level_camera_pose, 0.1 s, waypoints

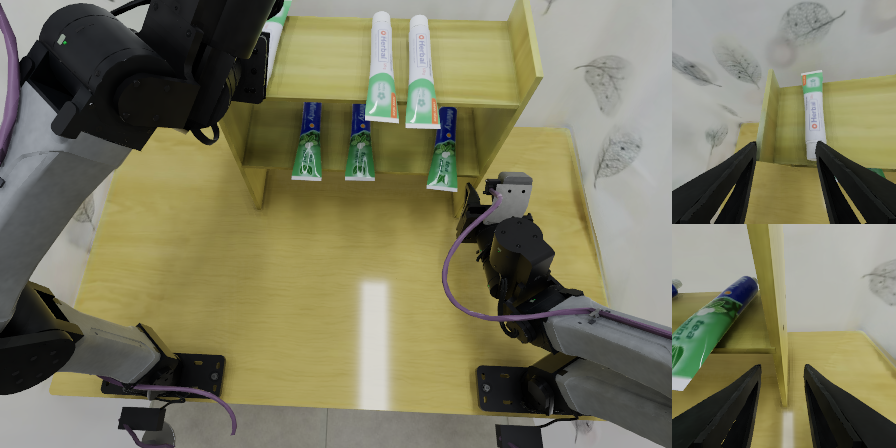R 235 627 336, 1 26 97, 100 5 -2, 39. L -138 356 379, -11 56 82, 98 21 -1, 55. Camera 779, -2 91 40, 100 2 0
R559657334501526597600505498039 L465589345489556582598521499055

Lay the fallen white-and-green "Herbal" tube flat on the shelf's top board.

R562662327499547588600500501040 L455584332495556583598517495056
